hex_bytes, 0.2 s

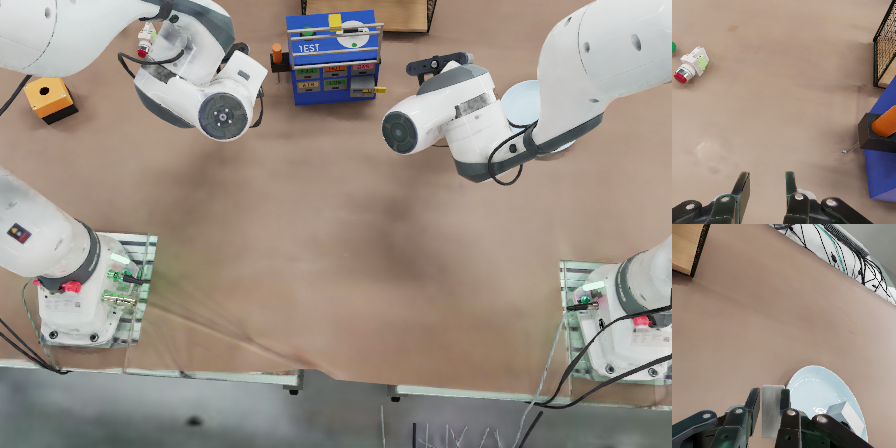R 284 944 624, 54 57 61, 80 -57 -18, 18. L -218 939 620, -17 76 62, 96 0 26, 29. Camera 1061, 0 94 34, 100 0 0

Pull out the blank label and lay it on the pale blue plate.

7E89168FF7FE62CB29FFF800800800800800800A67
